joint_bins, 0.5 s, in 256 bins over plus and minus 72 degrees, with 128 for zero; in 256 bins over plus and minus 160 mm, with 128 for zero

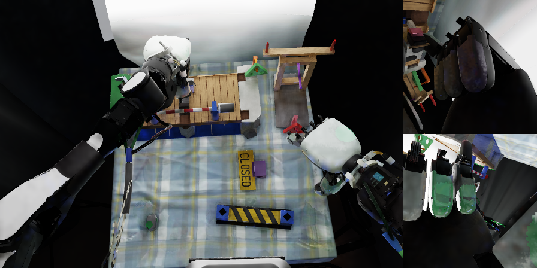R joints -49 -42 52 -4 38 -59, 418 -177 90, -11 58 -81, -86 -46 -22, 95, tips 46 138 67, 53 16 78, 29 84 -6, 46 77 -14, 60 74 -27. L joints 7 -89 95 49 32 4, 599 88 112, -8 -44 -89, 100 1 -9, 19, tips 26 -92 77, 28 -51 82, 19 -76 9, 36 -75 -1, 51 -74 -12. Camera 165 -7 924, 36 6 -93, 1 -100 -6

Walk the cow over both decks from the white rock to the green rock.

128 128 128 128 128 128 255 128 128 128 128 128 128 128 128 128 128 128 128 128 128 128 130 145 125 111 117 147 0 128 128 128 128 128 128 128 128 128 128 128 128 128 128 128
